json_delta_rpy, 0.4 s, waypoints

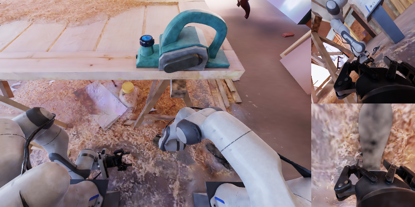R 385 -137 16, -1 1 -100, 100 -7 -1, 88. L 207 173 239, 12 -99 8, -69 -14 -71, 88. Camera 58 -1 1151, 55 1 -84, 1 -100 -1

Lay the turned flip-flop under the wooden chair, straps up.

{"right": {"position": {"x": 2.7, "y": 2.2, "z": -7.4}, "rotation": {"roll": -0.3, "pitch": -0.6, "yaw": -0.5}}, "left": {"position": {"x": -0.1, "y": 0.1, "z": 0.0}}}
